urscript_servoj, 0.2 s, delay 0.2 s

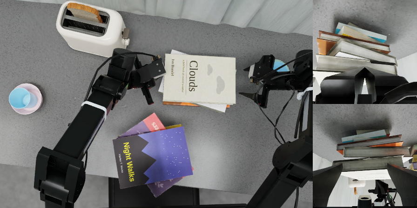R joints -23 146 126 -78 -43 -100, 466 -326 139, 13 67 -73, -96 26 7, 83. L joints -21 134 99 -21 33 41, 484 -30 139, 21 -68 -70, 95 32 -2, 0. Camera 310 -9 961, 10 -2 -99, -1 -100 2
servoj([-0.3980, 2.5542, 2.1987, -1.3664, -0.7435, -1.7488]) # right
rq_move(2) # right
servoj([-0.3604, 2.3362, 1.7298, -0.3724, 0.5815, 0.7145]) # left
rq_move(255) # left

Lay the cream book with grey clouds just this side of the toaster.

servoj([-0.3604, 2.5144, 2.0759, -1.2609, -0.7757, -1.7125]) # right
rq_move(0) # right
servoj([-0.3923, 2.3788, 1.7410, -0.3251, 0.6131, 0.7103]) # left
